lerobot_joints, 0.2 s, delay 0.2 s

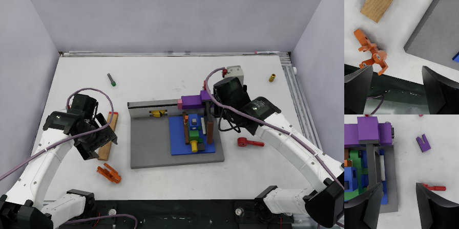R joints 36 74 70 -45 28 22, 301 -178 224, 74 -6 -67, 1 -100 9, 49. L joints -12 64 57 -66 1 -46, 192 240 148, 29 -7 -96, 54 -81 22, 74. Camera -168 9 954, 52 0 -86, -1 -100 0
{"right_j1.pos": 35.9, "right_j2.pos": 73.8, "right_j3.pos": 69.9, "right_j4.pos": -45.3, "right_j5.pos": 28.4, "right_j6.pos": 21.6, "right_grip.pos": 56, "left_j1.pos": -11.7, "left_j2.pos": 63.6, "left_j3.pos": 56.5, "left_j4.pos": -66.0, "left_j5.pos": 0.7, "left_j6.pos": -45.9, "left_grip.pos": 83}

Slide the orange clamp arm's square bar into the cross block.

{"right_j1.pos": 20.1, "right_j2.pos": 69.8, "right_j3.pos": 71.6, "right_j4.pos": -52.3, "right_j5.pos": 13.0, "right_j6.pos": 5.4, "right_grip.pos": 57, "left_j1.pos": -17.7, "left_j2.pos": 63.6, "left_j3.pos": 54.0, "left_j4.pos": -72.0, "left_j5.pos": -4.6, "left_j6.pos": -63.4, "left_grip.pos": 83}
